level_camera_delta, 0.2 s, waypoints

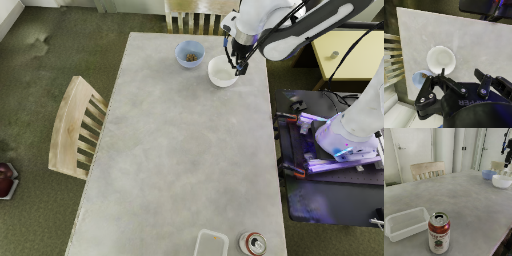R 172 661 620, -2 99 15, 11 15 -98, 88. Camera 852, 0 89 46, 100 0 0

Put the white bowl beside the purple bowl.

R498499502500500500500
